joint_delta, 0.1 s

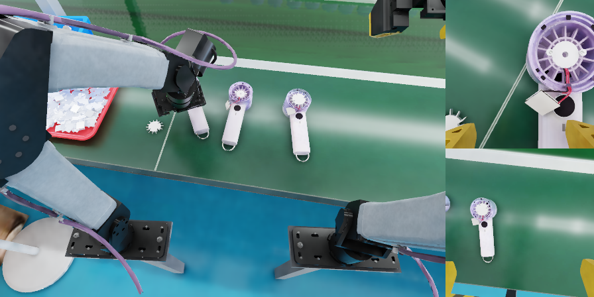R joints -12 76 97 -84 -6 -11, 271 -275 309, 46 0 -89, 0 -100 0, 93. L joints -27 92 51 -26 -26 -44, 332 139 63, 51 23 -83, 38 -92 -2, 63. Camera -90 -3 549, 51 4 -86, 4 -100 -2

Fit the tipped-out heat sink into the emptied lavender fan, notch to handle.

L595487551341645582505
